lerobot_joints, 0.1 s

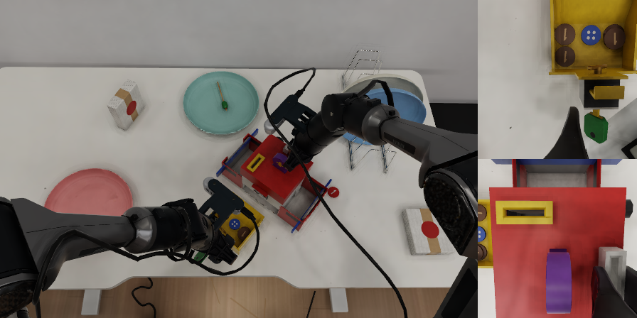R joints 20 112 -68 12 36 -40, 368 -137 141, 15 19 -97, 78 -63 0, 15. L joints -57 106 -48 15 25 -30, 195 40 108, 17 -13 -98, -63 -77 0, 56. Camera -2 1 854, 44 -2 -90, -1 -100 2
{"right_j1.pos": 20.0, "right_j2.pos": 111.5, "right_j3.pos": -68.0, "right_j4.pos": 12.3, "right_j5.pos": 35.9, "right_j6.pos": -40.3, "right_grip.pos": 15, "left_j1.pos": -57.0, "left_j2.pos": 105.6, "left_j3.pos": -47.7, "left_j4.pos": 14.9, "left_j5.pos": 24.6, "left_j6.pos": -30.5, "left_grip.pos": 56}

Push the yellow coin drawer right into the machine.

{"right_j1.pos": 20.0, "right_j2.pos": 111.5, "right_j3.pos": -67.9, "right_j4.pos": 12.3, "right_j5.pos": 35.9, "right_j6.pos": -40.4, "right_grip.pos": 0, "left_j1.pos": -56.4, "left_j2.pos": 111.1, "left_j3.pos": -47.4, "left_j4.pos": 19.7, "left_j5.pos": 18.5, "left_j6.pos": -34.8, "left_grip.pos": 56}
